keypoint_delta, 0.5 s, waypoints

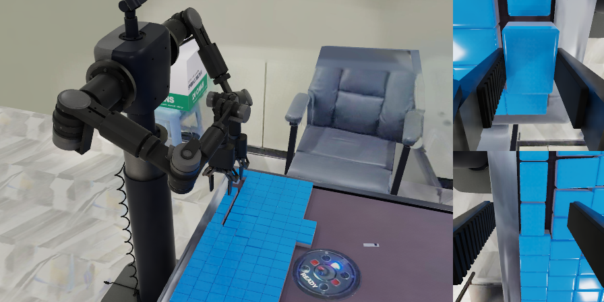R -20 1171 1467, -1 100 0, 95 1 -31, 58. L 35 1228 1634, 3 99 11, -95 0 31, 35. Camera 1293, 0 56 83, 100 0 0

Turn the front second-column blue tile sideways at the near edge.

R501501502497501502506501500 L503505504510500497490500504
